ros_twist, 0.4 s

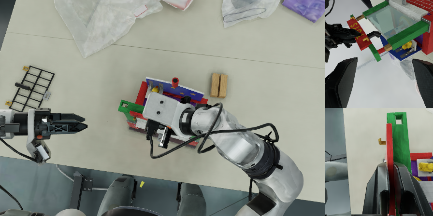R 261 28 234, 8 71 -70, 99 -12 0, 6. L 228 182 221, 24 -91 -33, 33 39 -86, 59. Camera 141 -16 837, 24 4 -97, 17 -98 0

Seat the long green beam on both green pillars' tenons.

right_twist: {linear: {x: -0.001, y: -0.002, z: -0.022}, angular: {x: 0.01, y: -0.01, z: 0.00}}
right_gripper: {position: 0.000}
left_twist: {linear: {x: 0.000, y: -0.001, z: 0.001}, angular: {x: 0.00, y: 0.00, z: 0.00}}
left_gripper: {position: 0.060}
